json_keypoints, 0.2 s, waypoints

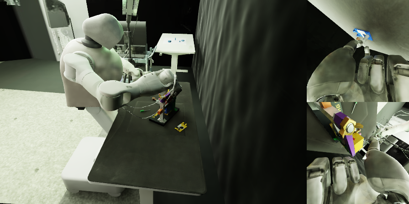R 489 -32 232, -35 46 -82, -94 -19 29, 94, tips -67 -41 197, -71 -153 196, -28 -79 96, -7 -84 89, 10 -90 78. L 381 480 44, 70 -20 -69, 26 97 -1, 15, tips -41 82 191, -39 103 190, -25 77 97, -6 79 93, 13 85 83. Camera 473 -1095 816, -6 84 -53, 100 7 0
{"right": {"points": [531.0, -87.4, 329.7, 542.7, -21.3, 215.0, 435.6, -42.9, 248.6], "thumb": [-67.2, -40.7, 197.2], "index": [-70.5, -153.0, 195.6], "middle": [-27.6, -79.5, 96.2], "ring": [-7.1, -83.6, 89.0], "little": [10.0, -90.1, 78.5]}, "left": {"points": [297.3, 503.5, 126.1, 385.8, 496.9, 43.5, 376.9, 463.3, 44.0], "thumb": [-40.6, 81.7, 191.3], "index": [-39.4, 103.0, 190.3], "middle": [-25.5, 77.0, 97.0], "ring": [-6.1, 78.6, 92.7], "little": [13.0, 84.7, 83.5]}}

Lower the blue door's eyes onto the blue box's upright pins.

{"right": {"points": [531.2, -87.4, 329.8, 542.9, -21.2, 214.9, 435.3, -43.1, 248.8], "thumb": [-67.0, -41.9, 197.4], "index": [-70.4, -152.7, 195.7], "ring": [-7.1, -83.7, 88.9]}, "left": {"points": [302.6, 499.7, 115.8, 393.1, 499.2, 33.3, 380.3, 451.8, 34.2], "thumb": [-43.0, 76.6, 193.8], "index": [-41.3, 109.0, 193.1], "ring": [-6.1, 78.6, 92.8], "little": [12.9, 84.9, 83.3]}}
